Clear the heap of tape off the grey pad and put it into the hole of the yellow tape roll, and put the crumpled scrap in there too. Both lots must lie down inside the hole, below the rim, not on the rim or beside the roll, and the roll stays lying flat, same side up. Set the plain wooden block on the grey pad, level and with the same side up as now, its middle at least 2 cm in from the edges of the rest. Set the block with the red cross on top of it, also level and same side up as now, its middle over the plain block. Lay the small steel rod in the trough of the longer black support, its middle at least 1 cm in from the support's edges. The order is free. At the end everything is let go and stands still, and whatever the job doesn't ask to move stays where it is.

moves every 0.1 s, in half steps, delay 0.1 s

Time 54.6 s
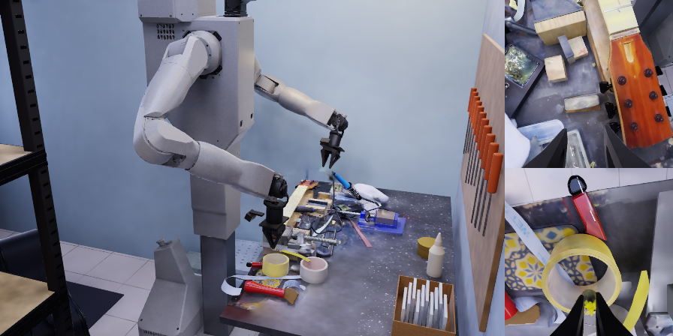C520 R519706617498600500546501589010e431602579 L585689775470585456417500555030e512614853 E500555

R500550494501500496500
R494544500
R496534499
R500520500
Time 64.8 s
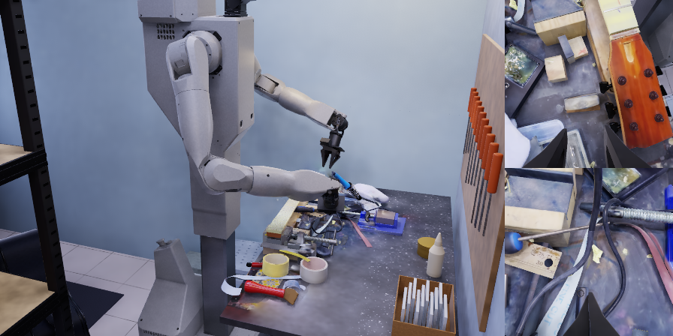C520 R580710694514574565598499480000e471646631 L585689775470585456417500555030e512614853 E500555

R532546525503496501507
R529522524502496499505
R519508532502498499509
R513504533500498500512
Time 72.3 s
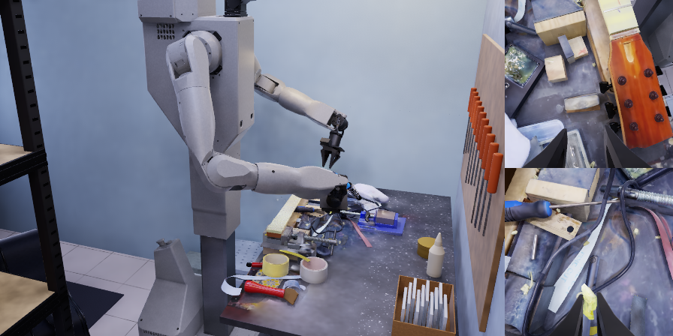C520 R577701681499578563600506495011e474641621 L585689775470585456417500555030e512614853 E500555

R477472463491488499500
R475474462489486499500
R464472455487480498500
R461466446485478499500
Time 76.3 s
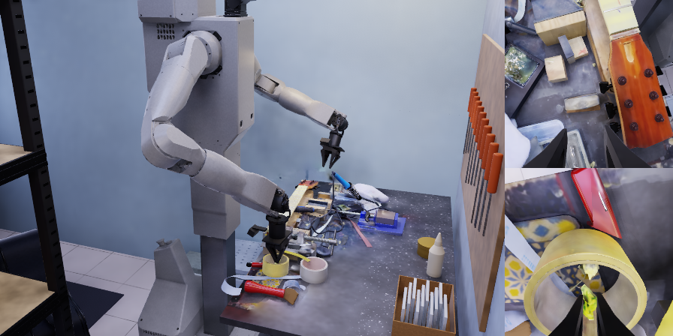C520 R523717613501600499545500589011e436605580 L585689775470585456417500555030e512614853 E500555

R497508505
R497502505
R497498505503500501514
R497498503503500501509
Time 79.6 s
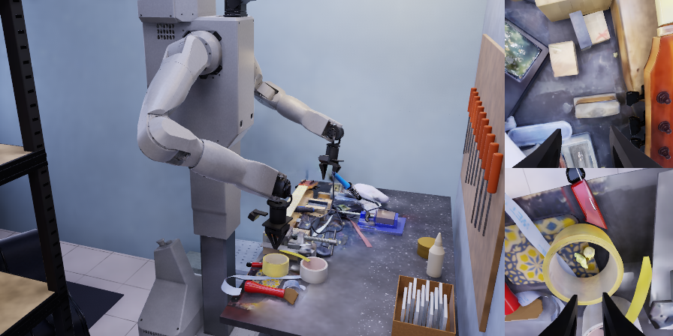C520 R523702616497600501549501587020e435600577 L586703765487596476413500549039e512623845 E500555

R533454504502512499500 L505532458512492492507
R531464504502510499500 L510526467510492492500
R527470506501506502500 L507520470507494496500
R524474509502506499500 L505518477507494496500
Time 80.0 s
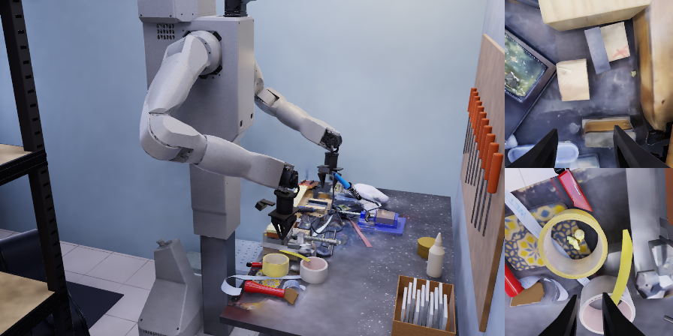C520 R528695616496600501555501583020e437599576 L586710757492598483411501545045e513628838 E500555

R519480506 L506510485505496496500
R513484502 L504508486
R513484500500502500500 L505508490502498499500
R515482501500504500500 L505508490504496499500
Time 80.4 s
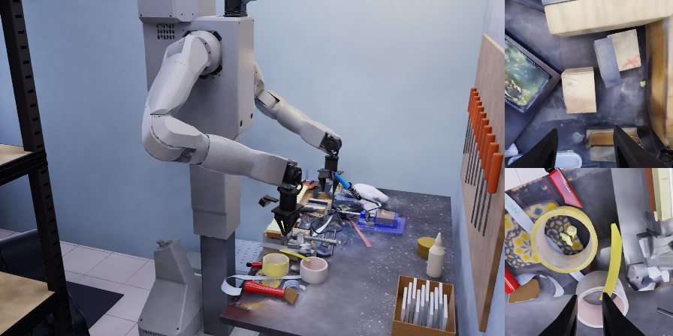C520 R530693618496600502557500582020e439600577 L586713755494599487410501543045e514631835 E500555

R518482502 L501508485504496499500
R516484503500504500500 L501508485503496501500
R513484502 L502508489
R513486500 L502504493
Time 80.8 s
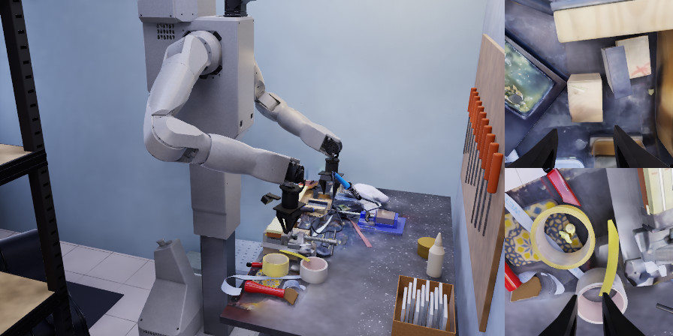C520 R531691618495600502559501581020e440600577 L587715752495599488409500540045e514633832 E500555

R510490499
R505492496
R504492499
R506492498
R505492496
R503494497
R502494499
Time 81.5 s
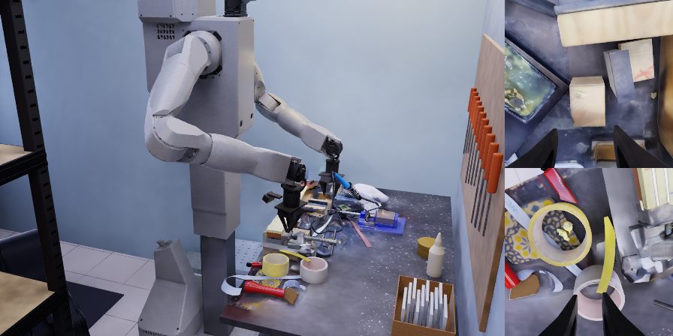C520 R532690618495600503559501580020e441600577 L587715752495599488408500540045e514633831 E500555

R500496500
R502496499
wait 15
L498508501502498499500
L498518501503496501500
L494520502
L497510499
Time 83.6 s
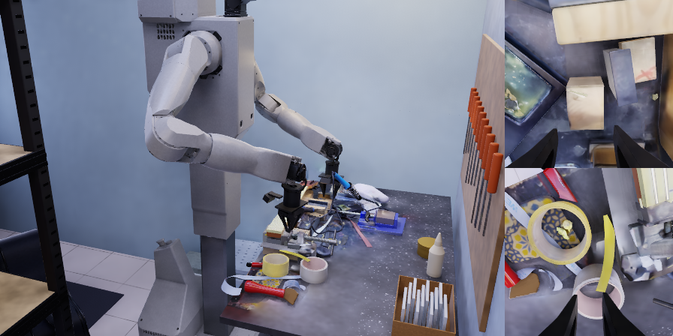C520 R533690618495600503560501580020e441600577 L586718752494599490408499539045e514634830 E500555

L499506498
L499510498
L499514498
L499514498
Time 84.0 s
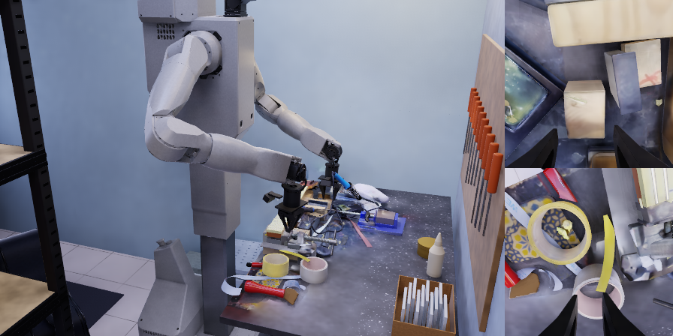C520 R533690618495600503560501580020e441600577 L586720752494599490407498538045e514635829 E500555

L499512498
L501504497
hold
L501496497500498500460
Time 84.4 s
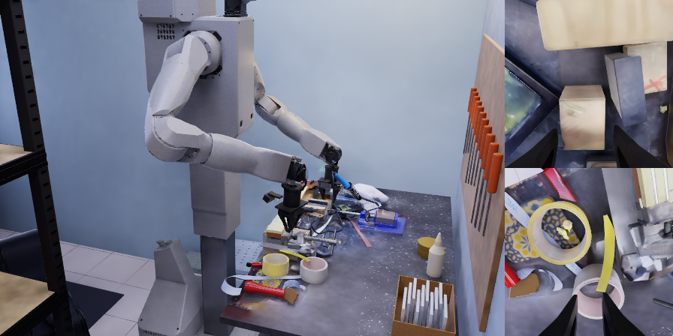C520 R533690618495600503560501580020e441600577 L586723752494599490407498537045e514636828 E500555

L502496499500498500460
L500496500500500500469
L498498501500500500470
L498498501500500500470
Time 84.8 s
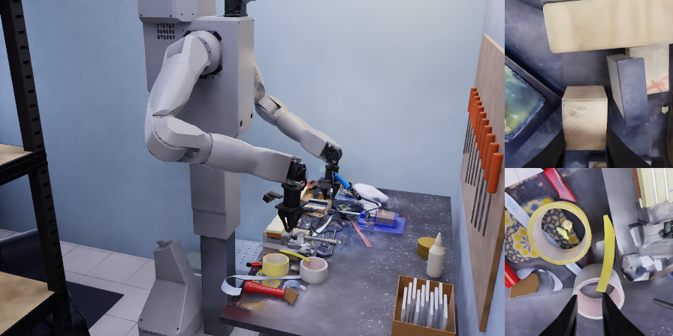C520 R533690618495600503560501580020e441600577 L586722752494599490407498537031e514635828 E500555

L500496500500500500470
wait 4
L502480506499504498490
L505462509501506497490
L508440516504518492490
L511428526507530489490
L508430523504538488490
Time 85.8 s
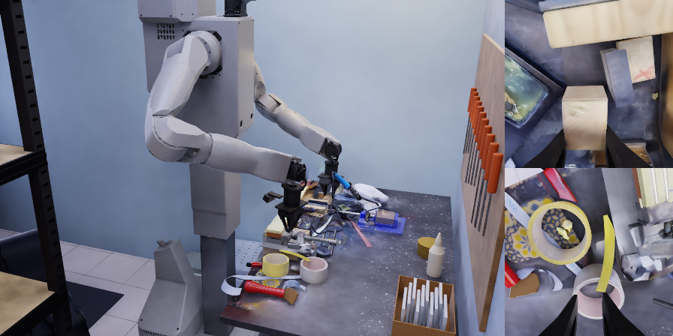C520 R533690618495600503560501580020e441600577 L586716753496600491411501545031e515632832 E500555

L501438516503538490490
L492450507502538493490
L484456501503540495490
L482462496501540496490
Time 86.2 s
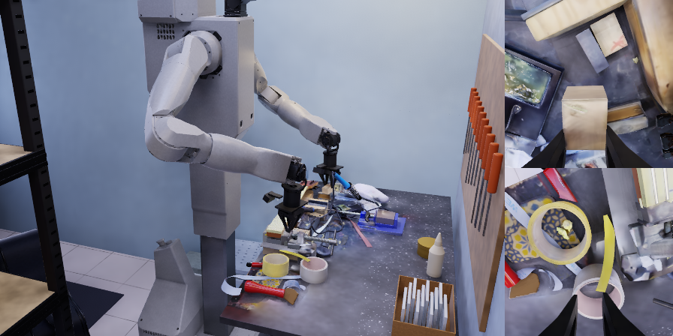C520 R533690618495600503560501580020e441600577 L586705755501600493426505567031e518625839 E500555

L483464493501538496490
L482470491501538496490
L481472487501540496490
L478476484499540498490
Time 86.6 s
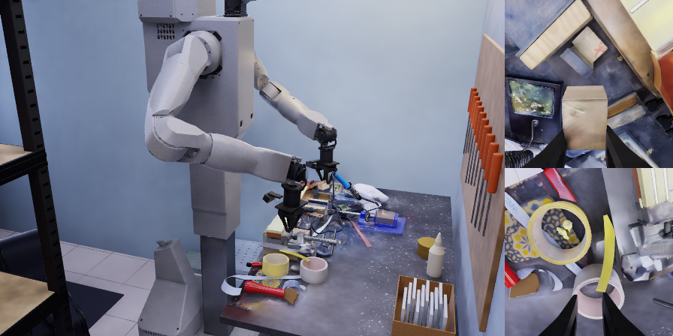C520 R533690618495600503560501580020e441600577 L581700753501600493448507585031e519621843 E500555

L479478482499540498490
L480480479499538498490
L480482477501538497490
L478488474502540499490
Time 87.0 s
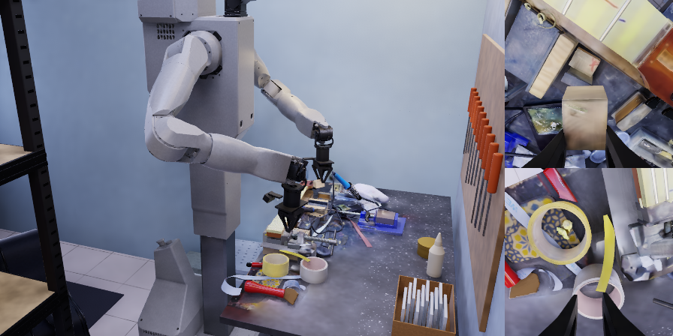C520 R533690618495600503560501580020e441600577 L576697749500600492474507596031e521619844 E500555

L477490470500540500490
L480494467500538500490
L478498459502540499490
L480508452503540501490
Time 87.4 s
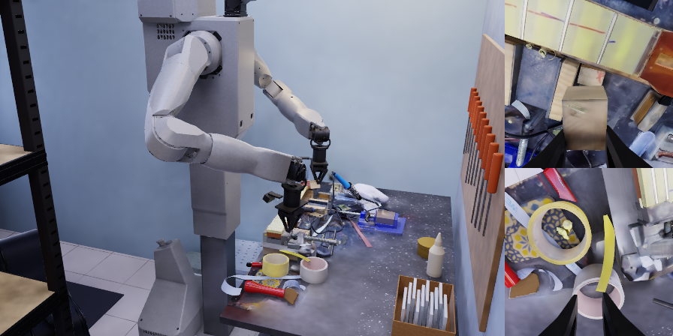C520 R533690618495600503560501580020e441600577 L571697744498600494502506600031e524620841 E500555

L483514444503538501490
L496524444504530501490
L504526448506522500490
L505524454504516499490
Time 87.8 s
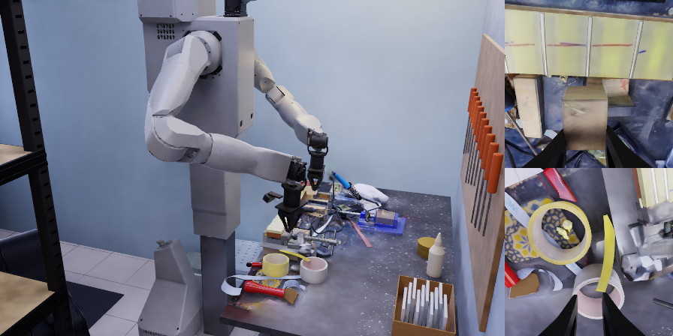C520 R533690618495600503560501580020e441600577 L568702735496600498526503596031e526625834 E500555

L506518462502512499490
L507518477502506499490e526498476
L508516485e528490484
L516510490
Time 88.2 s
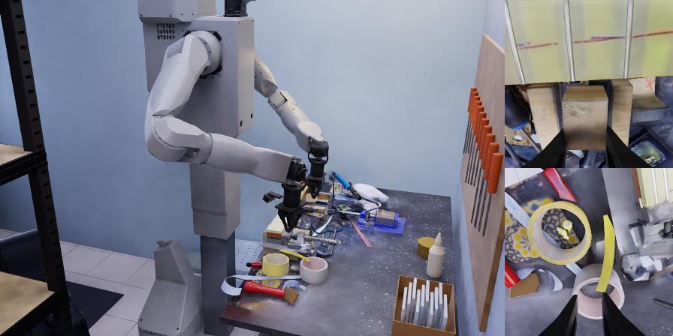C520 R533690618495600503560501580020e441600577 L566707729495600500534501594031e529629826 E500555

L521504493501500497490
L511508494
L501508491
L498510494e517488494
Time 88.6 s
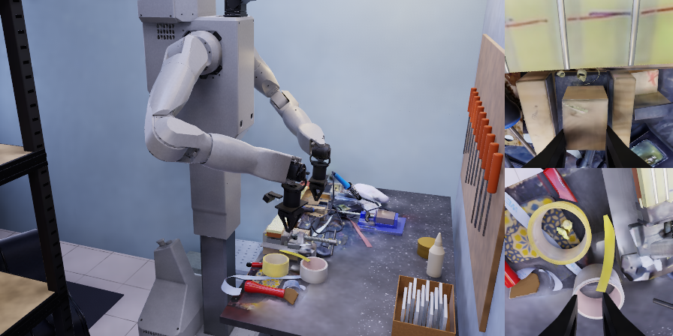C520 R533690618495600503560501580020e441600577 L570709728496600501533500594031e532628825 E500555

L499510498e520484497
L508500499
L510498503
L504498505502498499515
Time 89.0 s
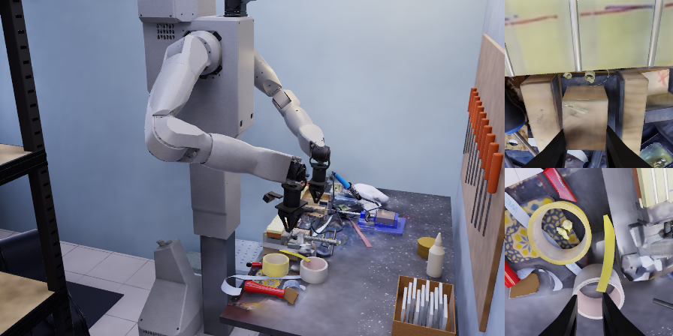C520 R533690618495600503560501580020e441600577 L569711727496600501535500594031e534627824 E500555

L501498502502498499515
L501498502500498500514
hold
hold
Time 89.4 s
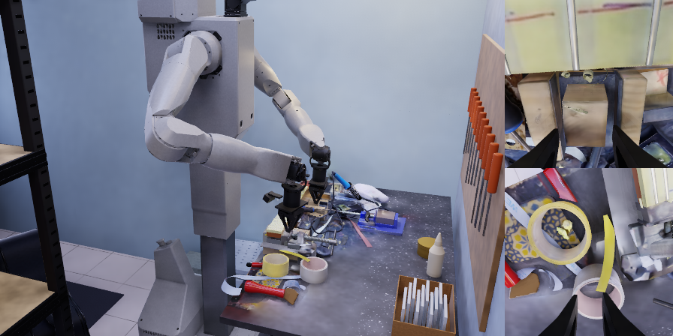C520 R533690618495600503560501580020e441600577 L570711727497600501534500594044e534627824 E500555

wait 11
L502496499
hold
hold
L500496500
L500496500
L500496500
L500496500
hold
hold
hold
hold
hold
hold
hold
hold
hold
L500480500
L499464503499496498500
L497460510497482497500
L495468516494472496500
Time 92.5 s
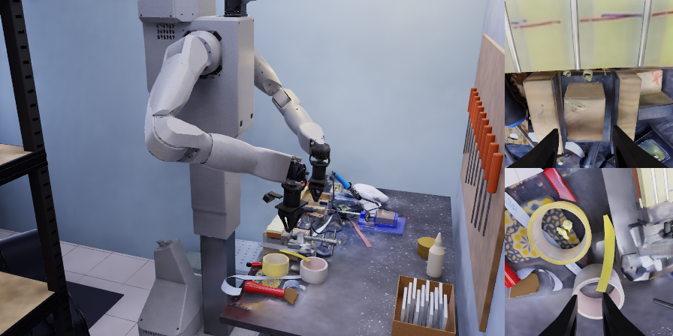C520 R533690618495600503560501580020e441600577 L569707727497600500531501595044e534626826 E500555

L488478527495466497500
L483484531497464499500
L484486529498464501500
L492484526498464501500
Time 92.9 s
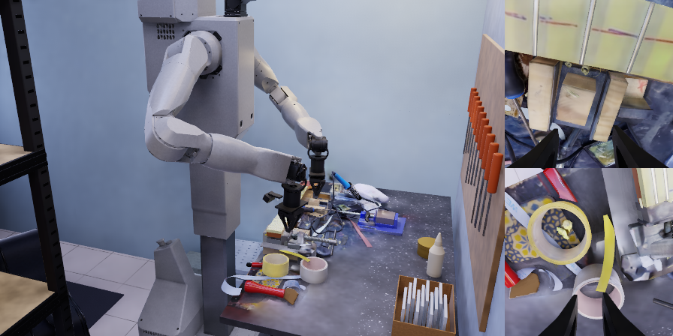C520 R533690618495600503560501580020e441600577 L569703731500600496506504600044e530624832 E500555

L494486525498462501500
L494490525500462500500
L492494526501462502491
L492494526499462504491
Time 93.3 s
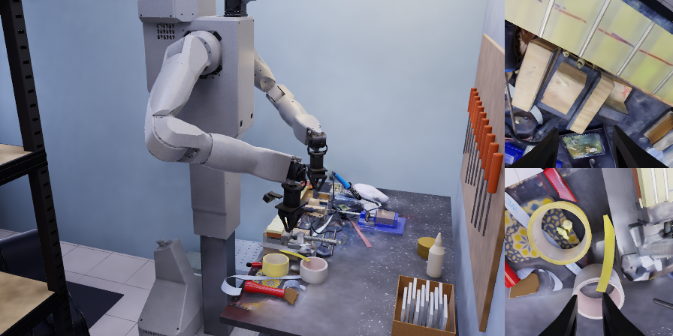C520 R533690618495600503560501580020e441600577 L569700736502600495479505598042e526623836 E500555

L496496525499462504488
L498498526501464504494
L497502522499464504491
L497502522497462505495
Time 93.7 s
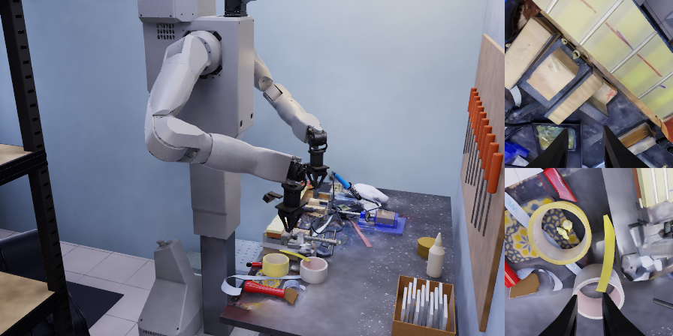C520 R533690618495600503560501580020e441600577 L569700740501600494453505588027e523623839 E500555

L497506522498462507491
L499508522498464507494
L500512519496464508490
L500514519496462508493
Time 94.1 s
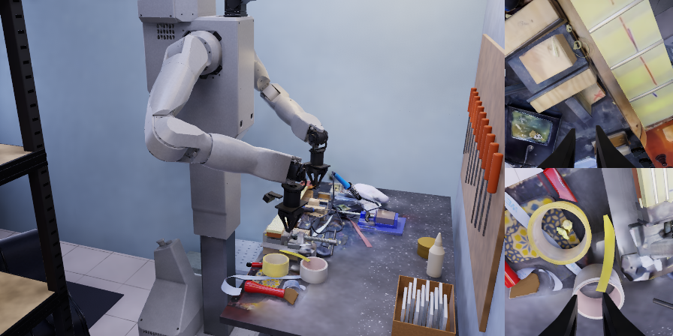C520 R533690618495600503560501580020e441600577 L570700744498600492431504572015e519623841 E500555

L500520519494462508493
L497522516492464509500
L497528516491464510494
L495534510489466512500
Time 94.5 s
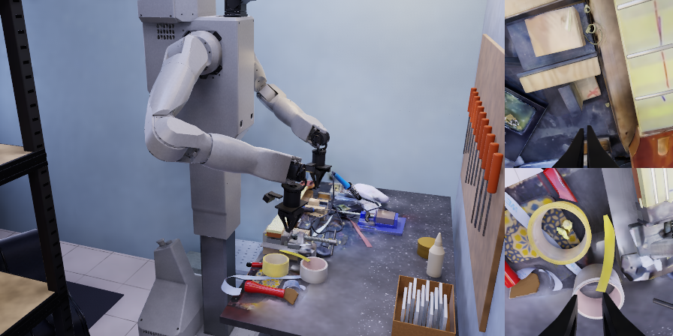C520 R533690618495600503560501580020e441600577 L572703748496599487414503551001e515624842 E500555

L493536504489472510500
L492532501492480507500
L491524499494486506500
L493518498493488504500
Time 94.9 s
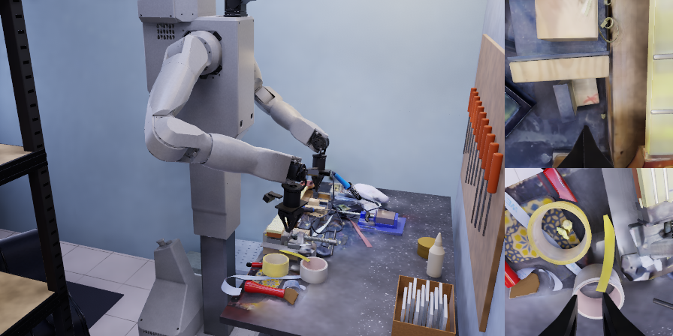C520 R533690618495600503560501580020e441600577 L571710749493598480406501535000e509627842 E500555

L499512498494490502500
L496512499496494501500
L494514496495494504500
L496514493493494504500
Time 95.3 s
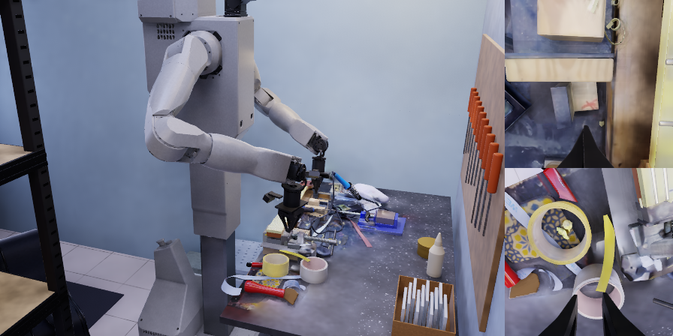C520 R533690618495600503560501580020e441600577 L571712749493597476404500529000e507628841 E500555

L499512496494494502500
L499506496
L497502497
L498498494
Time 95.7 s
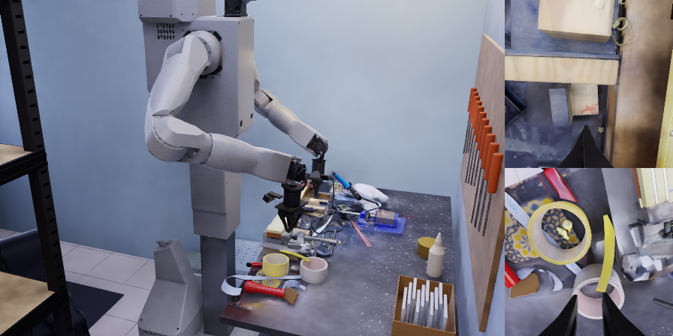C520 R533690618495600503560501580020e441600577 L571714749493596474403500525000e505630840 E500555

L499498496
L499498496
L499498496
hold
hold
hold
hold
hold
hold
L500496500
L500496500
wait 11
L497502499505500503500
L496510495510500505500
L494516489515500508500
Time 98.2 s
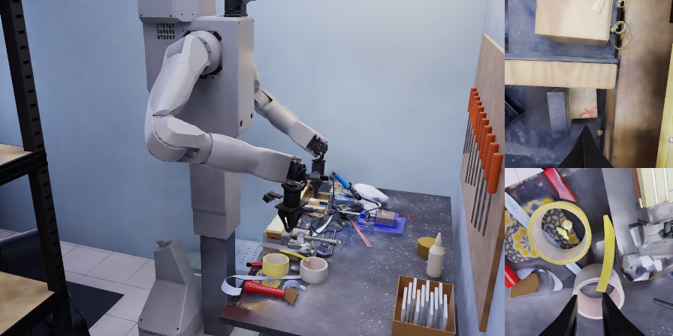C520 R533690618495600503560501580020e441600577 L570715749492596475403498526000e506630839 E500555

L501512485517500507500
L504512486520500508500
L504514486520498508500
L504522486517498507500
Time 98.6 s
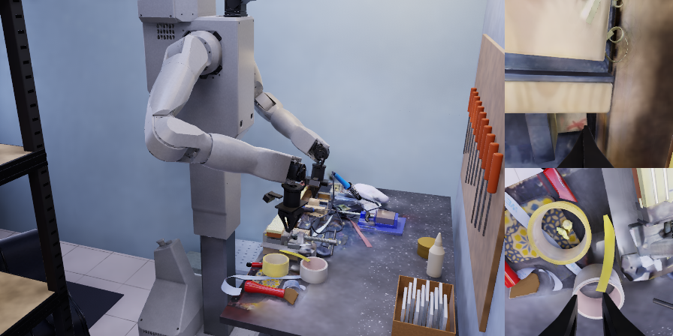C520 R533690618495600503560501580020e441600577 L568720747485598487404489525000e510633834 E500555

L501526485515498508500
L501530491510498505500
L504526492
L504518499
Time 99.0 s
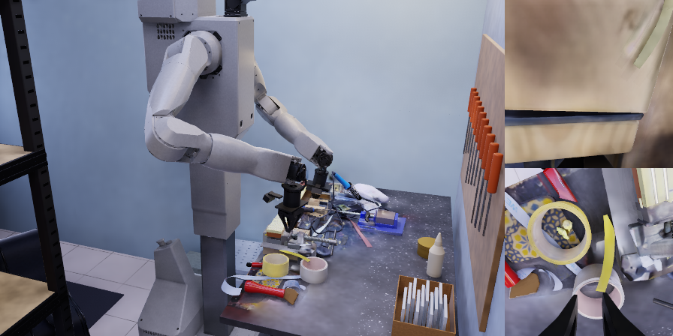C520 R533690618495600503560501580020e441600577 L569724745480598496404482522000e514636827 E500555

L499510504
L501506515
L501502527
L501502535
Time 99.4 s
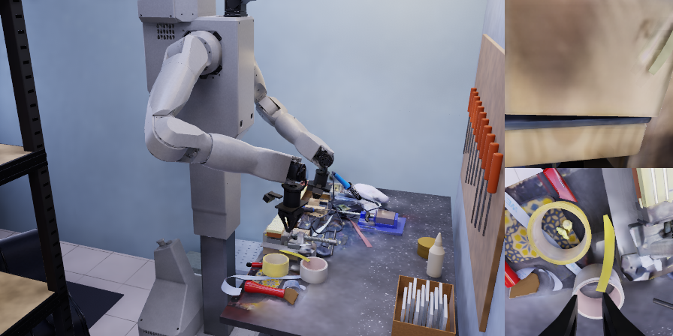C520 R533690618495600503560501580020e441600577 L569724745480598495404482522000e514636827 E500555

L501502546
L502502548
L502504544e485490518
L505504540e487492513
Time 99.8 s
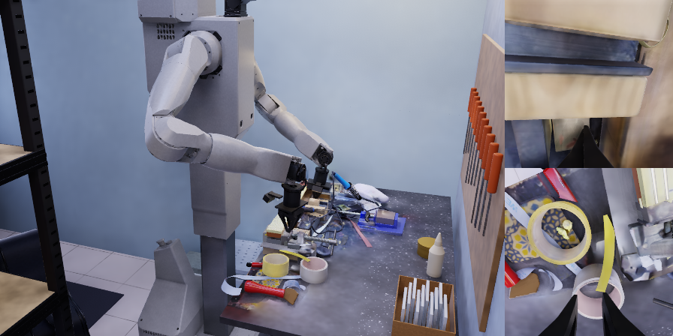C520 R533690618495600503560501580020e441600577 L570724751481598495404483522000e513634831 E500555

L505504539
L512504534
L518504534
L528504526
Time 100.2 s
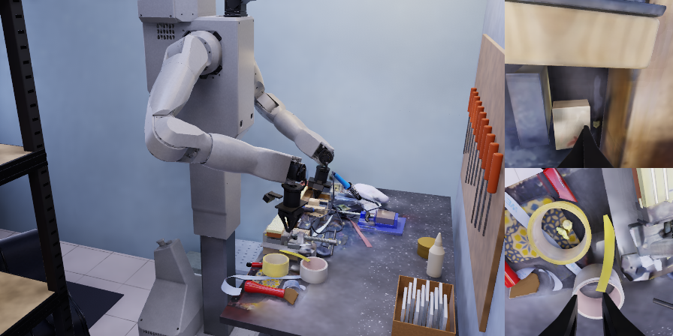C520 R533690618495600503560501580020e441600577 L572724756481598494404483522000e512633833 E500555

L534502520
L540500512
L539500504
L533504497
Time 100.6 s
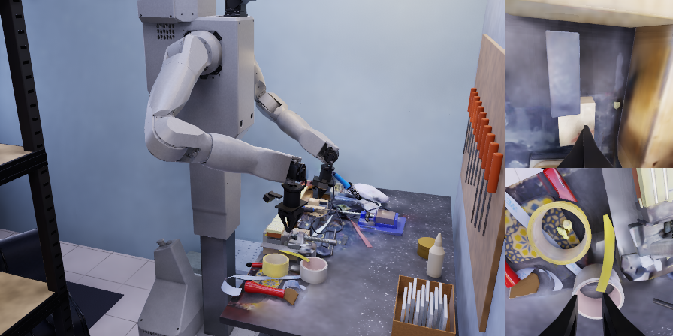C520 R533690618495600503560501580020e441600577 L578724759481598495404482522000e515633832 E500555

L527504491
L517504494
L506504498
L499492503
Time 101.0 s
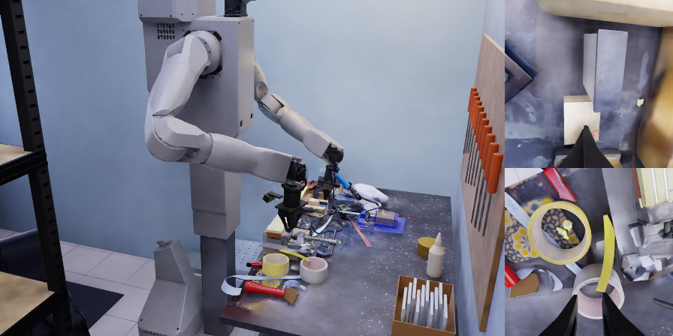C520 R533690618495600503560501580020e441600577 L582724758481598495404482521000e518633829 E500555

L499478503
L500476500500500494514
L503478497499500485514
L501488497500500481531
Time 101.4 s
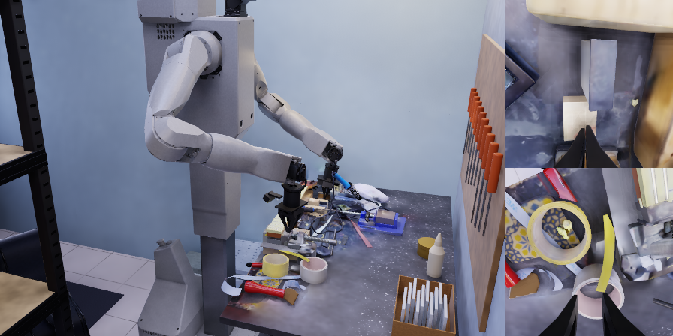C520 R533690618495600503560501580020e441600577 L582721756484599495404485522007e517633830 E500555

L499490496499500479520
L496490495499500484521
L497488497500500487512
L501492502500500494507
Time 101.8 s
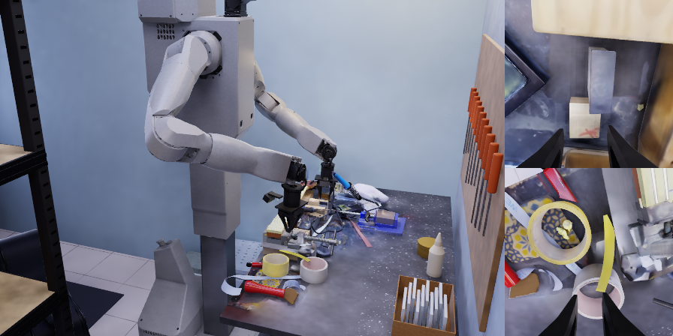C520 R533690618495600503560501580020e441600577 L582720755496600494402498522038e513632833 E500555

L503494503
L503496503
L503498503
L500500500
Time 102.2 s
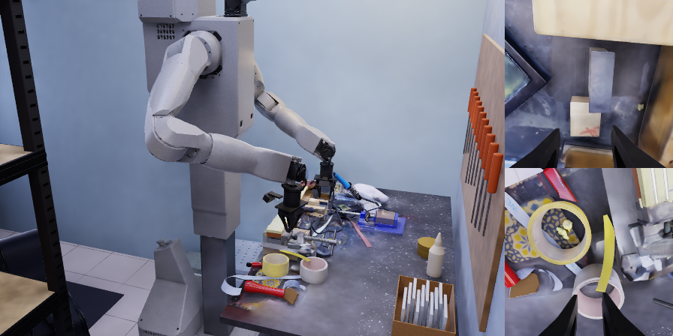C520 R533690618495600503560501580020e441600577 L582720755498600493402500522042e512632834 E500555

L500500500
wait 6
L501502502500504500500
L501508502500508500500
L501514502500508500500
L500516500501506502500
L504512501500506500500
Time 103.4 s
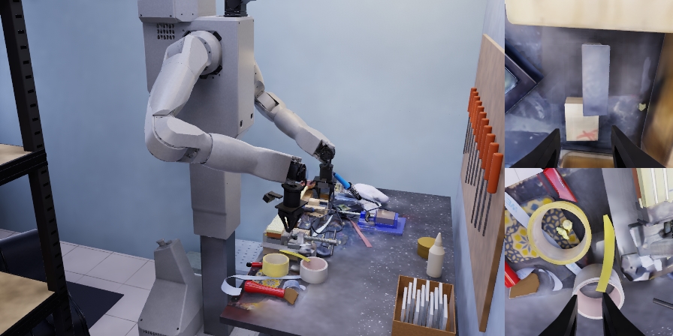C520 R533690618495600503560501580020e441600577 L582722756498600494403499525042e512632834 E500555

L503504497
L501504497
L499510496
L498514494
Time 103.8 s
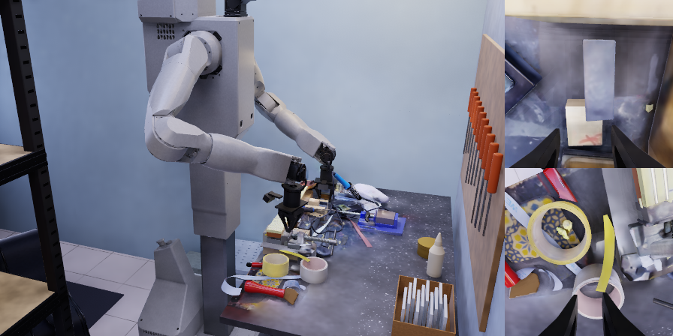C520 R533690618495600503560501580020e441600577 L582724757498600494404500527042e513633833 E500555

L498510494
L498502494
L501496497
L501496497500500500460
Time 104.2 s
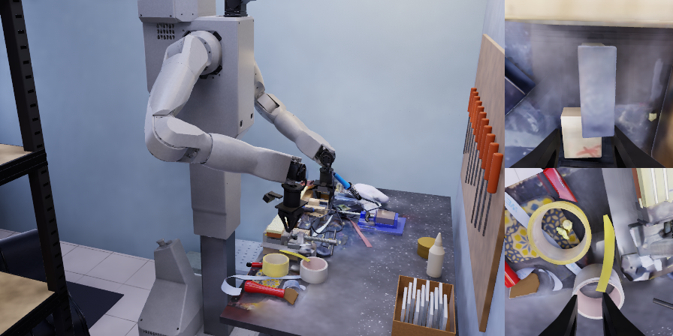C520 R533690618495600503560501580020e441600577 L582727756498600494404499527042e512633832 E500555

L501496497500500500460
L501496497500500500473
L501496497500500500473
L499496498500500500473
